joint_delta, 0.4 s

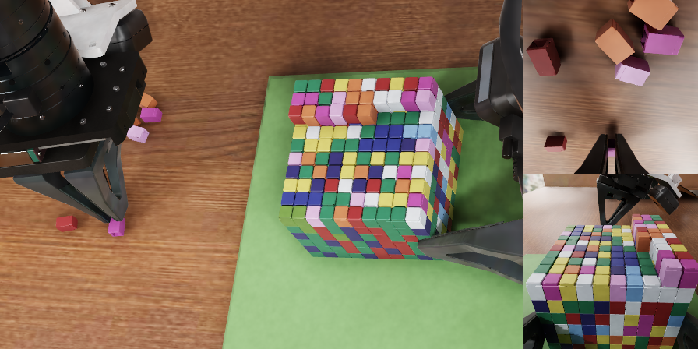R joints 15 135 48 58 -74 -28, 326 10 28, -2 99 -14, 100 2 0, 81. L joints -3 123 81 -66 3 -10, 312 230 15, -30 -4 -95, 13 -99 0, 6. Camera 25 -203 698, 37 41 -83, 18 -91 -37

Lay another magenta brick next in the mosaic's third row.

R500500500500500500498 L498431510469499497497
